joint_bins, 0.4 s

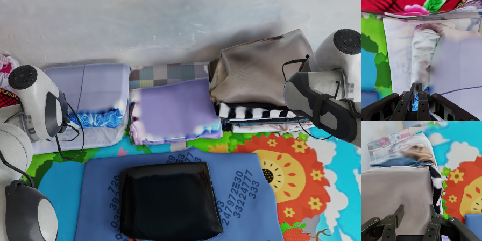R joints -1 25 0 -101 -2 143 98, 732 -316 210, 28 -4 -96, -95 11 -28, 53. L joints 19 37 -10 -98 5 149 -84, 727 433 111, 26 1 -97, 96 3 26, 9. Camera 120 83 1106, 51 -2 -86, -5 -100 0

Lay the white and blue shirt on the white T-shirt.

128 128 128 128 128 128 128 152 132 137 128 134 128 133 135 0
